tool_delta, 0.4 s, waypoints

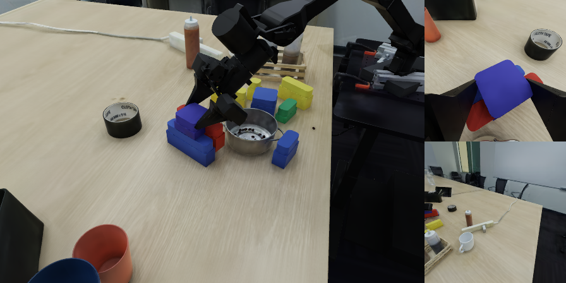R -37 363 494, -70 67 -24, -34 -1 94, 65. Camera 458, 0 66 75, 100 0 0

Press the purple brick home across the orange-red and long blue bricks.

R492499508500500500459
